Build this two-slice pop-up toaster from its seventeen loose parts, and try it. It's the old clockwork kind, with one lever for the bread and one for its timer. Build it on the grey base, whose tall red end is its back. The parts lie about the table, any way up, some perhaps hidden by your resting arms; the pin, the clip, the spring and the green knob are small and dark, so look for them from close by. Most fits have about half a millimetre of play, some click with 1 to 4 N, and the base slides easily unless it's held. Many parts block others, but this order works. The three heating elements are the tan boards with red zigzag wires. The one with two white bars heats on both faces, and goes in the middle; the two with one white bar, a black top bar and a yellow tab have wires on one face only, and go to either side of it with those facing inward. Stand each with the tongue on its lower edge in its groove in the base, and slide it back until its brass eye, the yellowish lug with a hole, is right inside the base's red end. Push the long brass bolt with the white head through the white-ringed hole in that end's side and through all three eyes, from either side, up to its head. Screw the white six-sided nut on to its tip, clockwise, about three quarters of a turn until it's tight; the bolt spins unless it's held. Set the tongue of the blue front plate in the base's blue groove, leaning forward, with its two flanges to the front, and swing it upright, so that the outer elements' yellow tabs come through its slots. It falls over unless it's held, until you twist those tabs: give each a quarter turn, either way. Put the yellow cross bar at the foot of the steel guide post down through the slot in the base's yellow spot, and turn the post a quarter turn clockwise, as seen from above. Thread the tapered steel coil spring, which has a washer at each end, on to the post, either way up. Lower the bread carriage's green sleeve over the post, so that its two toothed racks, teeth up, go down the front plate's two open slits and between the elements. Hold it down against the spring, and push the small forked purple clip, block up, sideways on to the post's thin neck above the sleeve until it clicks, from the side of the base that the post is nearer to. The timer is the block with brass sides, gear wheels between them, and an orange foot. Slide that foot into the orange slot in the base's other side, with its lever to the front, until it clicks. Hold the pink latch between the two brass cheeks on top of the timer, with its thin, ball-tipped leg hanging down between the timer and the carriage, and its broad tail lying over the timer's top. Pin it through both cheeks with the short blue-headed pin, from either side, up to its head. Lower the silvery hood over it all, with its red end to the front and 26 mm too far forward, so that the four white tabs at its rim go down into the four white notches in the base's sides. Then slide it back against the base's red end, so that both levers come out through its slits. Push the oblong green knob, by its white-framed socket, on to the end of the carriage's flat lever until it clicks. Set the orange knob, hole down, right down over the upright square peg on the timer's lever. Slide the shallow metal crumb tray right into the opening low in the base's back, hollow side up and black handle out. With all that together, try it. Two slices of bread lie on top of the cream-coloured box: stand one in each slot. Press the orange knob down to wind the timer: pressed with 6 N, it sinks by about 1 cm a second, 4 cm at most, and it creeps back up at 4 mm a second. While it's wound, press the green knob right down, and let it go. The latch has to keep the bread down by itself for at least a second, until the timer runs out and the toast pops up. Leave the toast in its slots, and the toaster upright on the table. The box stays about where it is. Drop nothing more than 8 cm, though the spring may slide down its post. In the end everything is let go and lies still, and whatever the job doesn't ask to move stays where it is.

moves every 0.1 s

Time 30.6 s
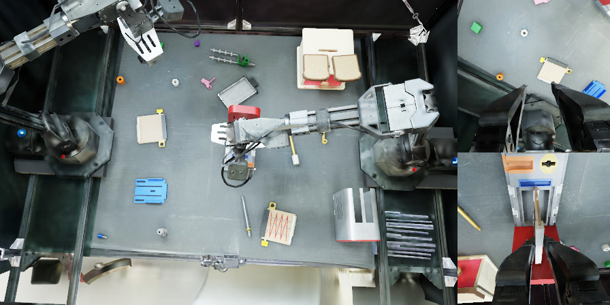C575 R503734325503597526401500511009 L444699364507600504554500416031

R500500504
R500500504
R500500503
R500500503
R500500503
R500500503
R500500503
R500500503
R500500502
R500500503
R500500503
R500500503
R500499501
R499499500
R499499500500500500514
R500500500500500500511
R500500500500500500508
